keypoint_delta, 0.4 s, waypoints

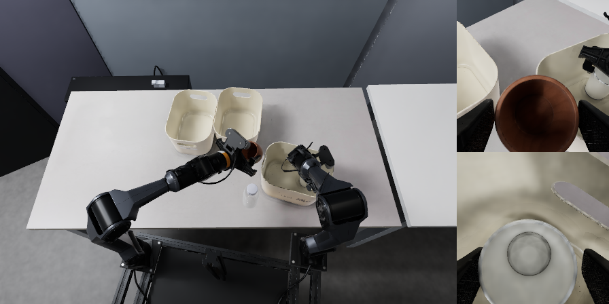R 295 964 399, 42 90 11, 26 0 -97, 84. L 53 812 425, 62 55 55, 68 -3 -73, 71. Camera 1045, -1 89 46, 100 2 0

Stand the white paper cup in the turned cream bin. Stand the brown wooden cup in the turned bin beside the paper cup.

R503435498504490518506502509 L518503497483483531541481473
